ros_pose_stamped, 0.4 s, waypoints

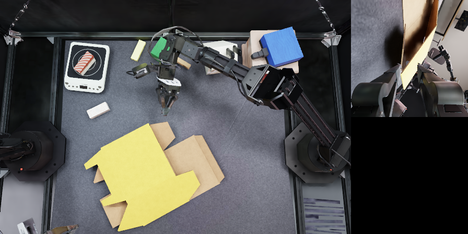R 127 35 90, -88 17 -44, -47 -27 84, 23. L -200 260 195, 32 -62 -72, 89 45 1, 0. Camera -3 -1 857, 14 0 -99, 0 -100 0
right_pose: {position: {x: 0.1267, y: 0.0347, z: 0.0900}, orientation: {x: 0.648, y: -0.548, z: -0.463, w: 0.258}}
right_gripper: {position: 0.0230}
left_pose: {position: {x: -0.1995, y: 0.2601, z: 0.1954}, orientation: {x: 0.487, y: 0.788, z: -0.192, w: 0.322}}
left_gripper: {position: 0.0000}

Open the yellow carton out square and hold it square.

right_pose: {position: {x: 0.1194, y: 0.0391, z: 0.0784}, orientation: {x: 0.645, y: -0.549, z: -0.468, w: 0.254}}
right_gripper: {position: 0.0237}
left_pose: {position: {x: -0.1997, y: 0.2591, z: 0.1988}, orientation: {x: 0.484, y: 0.789, z: -0.199, w: 0.322}}
left_gripper: {position: 0.0002}
